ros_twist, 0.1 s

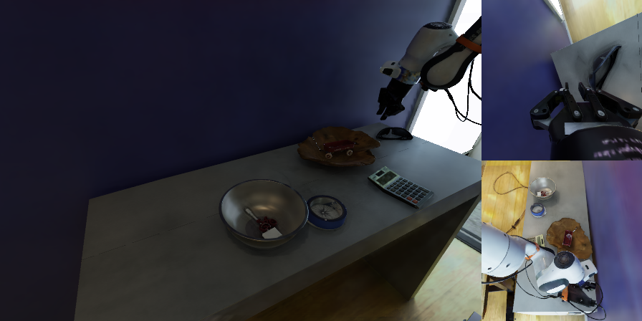R 633 -201 78, 31 -15 -94, -85 39 -34, 30. Camera 138 763 436, 74 -43 -53, -51 -86 -2

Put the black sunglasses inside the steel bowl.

twist: {linear: {x: -0.059, y: -0.005, z: -0.002}, angular: {x: 0.00, y: -0.03, z: -0.22}}
gripper: {position: 0.030}
